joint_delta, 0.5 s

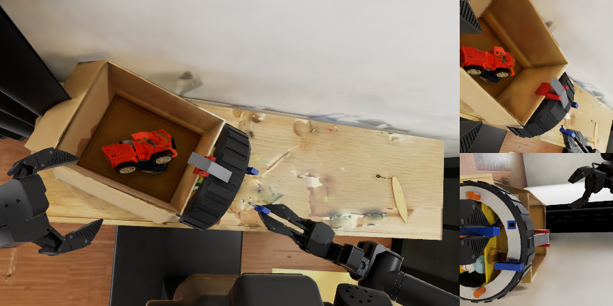R joints -22 -117 82 -156 -40 -40 3, 215 -85 266, 40 91 -16, 91 -40 -2, 12. L joints -74 123 -31 -133 77 51 -73, 249 302 394, 28 -57 -77, -90 -44 0, 108. Camera 277 230 1019, 9 -27 -96, 8 -96 28

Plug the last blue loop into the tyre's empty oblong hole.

R490536464486485539502488 L500500500500500500500499
